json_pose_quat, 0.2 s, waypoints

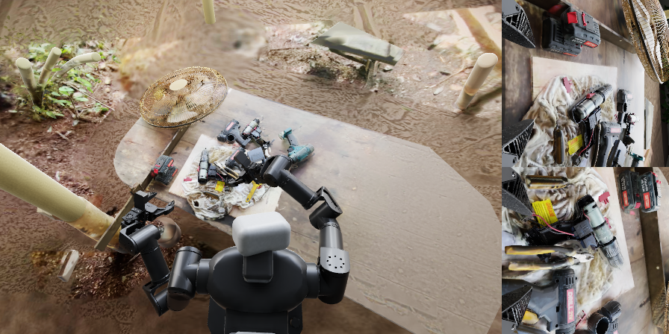R 535 125 82, 37 54 -76, 82 -57 0, 92. L 390 445 110, 76 -31 -57, -37 -93 -1, 92. Camera -103 11 1341, 48 2 -88, 3 -100 -1
{"right": {"position": [0.535, 0.125, 0.082], "rotation": [0.162, -0.830, -0.434, -0.310], "gripper": 0.092}, "left": {"position": [0.390, 0.445, 0.110], "rotation": [0.087, 0.869, -0.170, 0.457], "gripper": 0.092}}

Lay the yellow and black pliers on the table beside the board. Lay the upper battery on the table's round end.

{"right": {"rotation": [0.162, -0.830, -0.435, -0.310]}, "left": {"position": [0.428, 0.434, 0.108], "rotation": [0.117, 0.860, -0.184, 0.461]}}
